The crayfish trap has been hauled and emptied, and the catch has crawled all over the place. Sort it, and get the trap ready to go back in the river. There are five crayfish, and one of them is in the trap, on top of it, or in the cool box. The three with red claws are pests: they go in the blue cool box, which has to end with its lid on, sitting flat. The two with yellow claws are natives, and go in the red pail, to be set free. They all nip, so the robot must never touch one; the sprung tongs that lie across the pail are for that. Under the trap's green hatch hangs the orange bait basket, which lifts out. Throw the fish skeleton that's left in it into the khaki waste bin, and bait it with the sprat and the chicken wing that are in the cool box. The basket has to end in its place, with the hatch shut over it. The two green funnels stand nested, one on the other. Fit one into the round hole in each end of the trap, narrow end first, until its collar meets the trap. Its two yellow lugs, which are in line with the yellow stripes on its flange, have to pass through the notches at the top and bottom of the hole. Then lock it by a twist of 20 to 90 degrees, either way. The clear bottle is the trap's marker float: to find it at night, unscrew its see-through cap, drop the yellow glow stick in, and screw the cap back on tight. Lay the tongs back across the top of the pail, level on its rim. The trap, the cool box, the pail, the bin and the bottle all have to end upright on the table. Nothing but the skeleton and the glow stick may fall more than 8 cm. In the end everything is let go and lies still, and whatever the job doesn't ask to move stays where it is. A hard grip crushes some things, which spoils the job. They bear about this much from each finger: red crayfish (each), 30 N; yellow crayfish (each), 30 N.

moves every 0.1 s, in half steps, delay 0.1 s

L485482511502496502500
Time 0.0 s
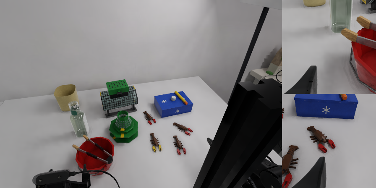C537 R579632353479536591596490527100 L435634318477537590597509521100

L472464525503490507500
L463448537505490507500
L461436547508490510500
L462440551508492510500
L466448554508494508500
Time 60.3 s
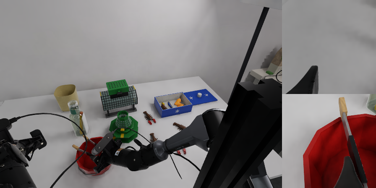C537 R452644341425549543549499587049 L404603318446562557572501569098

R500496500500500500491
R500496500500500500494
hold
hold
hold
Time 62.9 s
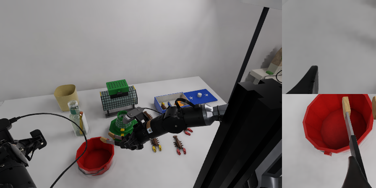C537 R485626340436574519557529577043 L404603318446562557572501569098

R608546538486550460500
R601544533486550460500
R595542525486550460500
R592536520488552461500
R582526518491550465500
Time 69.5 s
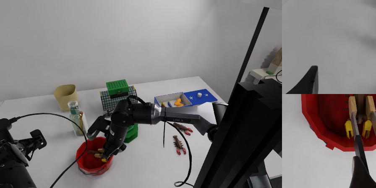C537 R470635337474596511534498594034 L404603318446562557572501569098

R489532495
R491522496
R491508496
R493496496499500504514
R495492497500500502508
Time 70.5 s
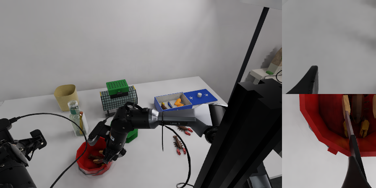C537 R469640337474596511533498594043 L404603318446562557572501569098

R498496498
hold
hold
hold
hold
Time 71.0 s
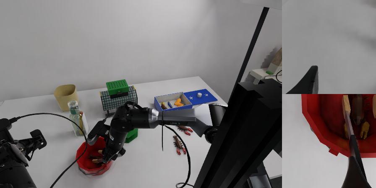C537 R469639336473596511533499594043 L404603318446562557572501569098

R500470500
R502440500500500502500
R507412516505502513500
R512396531513506525500
R514408583524514530500
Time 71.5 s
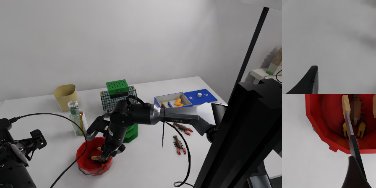C537 R469632336471595511534499594043 L404603318446562557572501569098

R514432630535522528500
R521450664541526526500
R528454672546526524500
R535444665548522525500
R538436662548518525500
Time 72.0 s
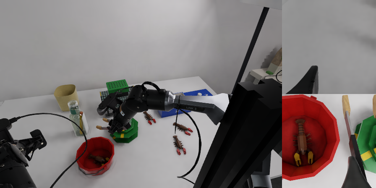C537 R473621361460584536547485587043 L404603318446562557572501569098

R545428655550514523500
R553424649550510523500
R563418641553506522500
R569414634555502520500
R577420626541506526500
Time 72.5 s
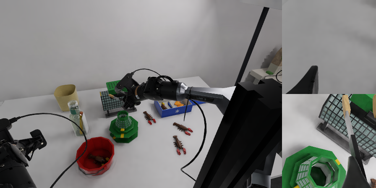C537 R483610392455562564559467574043 L404603318446562557572501569098

R582430621528510533500
R577448605507520541500
R570464593494528546500
R572482583484534544500
R578496581479538540500
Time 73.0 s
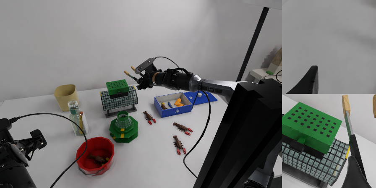C537 R499600415454545577576475560043 L404603318446562557572501569098

R594526574472542525500
R607550563467544511500
R611576535459540491500
R610592512456532478500
R598596485451520473500
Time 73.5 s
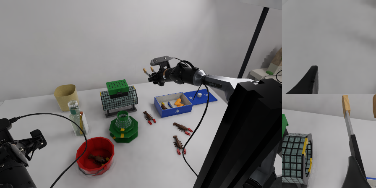C537 R519609427472558577593495538043 L404603318446562557572501569098

R589594468446514474500
R574586451444506477500
R564580440441500481500
R547568435443494487500
R535556434446490492500
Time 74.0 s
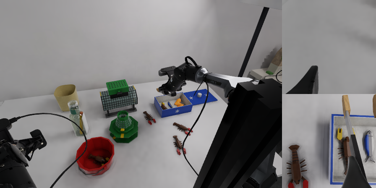C537 R535627418489586549594493533043 L404603318446562557572501569098

R523540444460490497500
R516526456469490499500
R511514478484494498500
R508508490492498498500
R506504499
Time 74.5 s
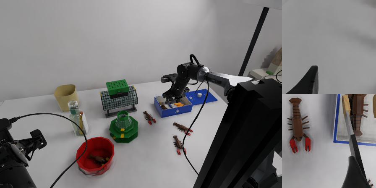C537 R538633408489596526592500539043 L404603318446562557572501569098

R505502503
R505500503
R505500503
R505500503
R505502503
R504500501
hold
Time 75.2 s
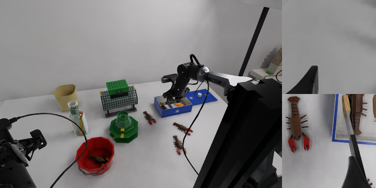C537 R539633408489596526592500538043 L404603318446562557572501569098

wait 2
R500516510493496496500
R500530520486494491500
R500540516488494491500
R501542506491496494500
R500528500
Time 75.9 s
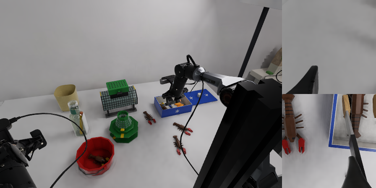C537 R539638411492598520591499541043 L404603318446562557572501569098

R498514500
R498506502
R498504502
R498504502502500500494
R498504502502500500494
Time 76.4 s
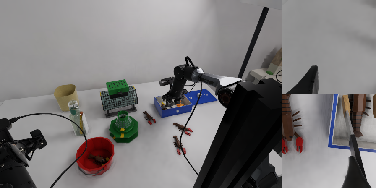C537 R539640411493598519591499541042 L404603318446562557572501569098

R498504500500500500488
R498504500500500500488
R498502498500500500488
R498502498500500500488
R500502498500500500494
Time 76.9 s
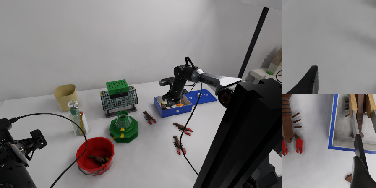C537 R539640411493598519591499541034 L404603318446562557572501569098

R500502498500500500494
R500502498500500500494
R500502498498500500504
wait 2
R499478494500500502500
R500456492
R500448490505500503500
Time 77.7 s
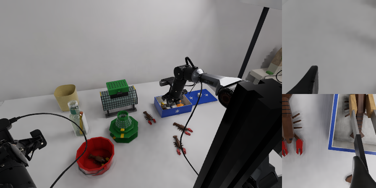C537 R539640411493598520591499541034 L404603318446562557572501569098

R502440492511500506500
R497440497514500509500
R492446498514500509500
R488452499512498509500
R482452500512496509500
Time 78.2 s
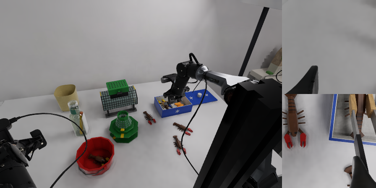C537 R539633409491597522591499542034 L404603318446562557572501569098

R476454499512494509500
R471454500512494509500
R471454500510492508500
R469454499510492508500
R460444497512490511500
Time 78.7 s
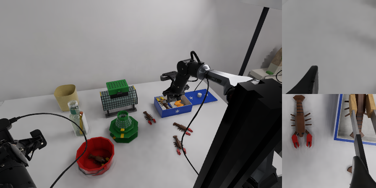C537 R538630408489596525590499543034 L404603318446562557572501569098

R452436495513486513500
R433414487517482516500
R427402480518480518500
R416382465522474521500
R406368453523470524500
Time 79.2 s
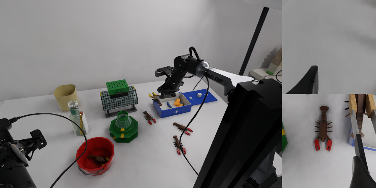C537 R527620405479593530585502552034 L404603318446562557572501569098

R396368434521464523500
R393374421521460523500
R388422406515454514500
R386464397511450506500
R389504391506448499500
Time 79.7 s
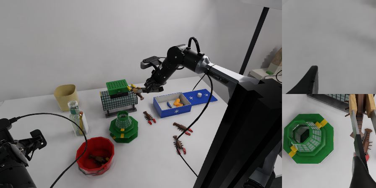C537 R505603391461587531568504573034 L404603318446562557572501569098

R393524390503448497500
R400540388503450495500
R405550383503450495500
R413550376503450495500
R419548376503450497500
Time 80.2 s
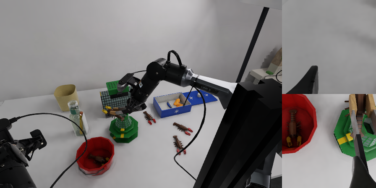C537 R485611366457589516537501593034 L404603318446562557572501569098

R435542387505456497500
R447538398504462499500
R461536428504474501500
R472538453503482503500
R482544480503490503500
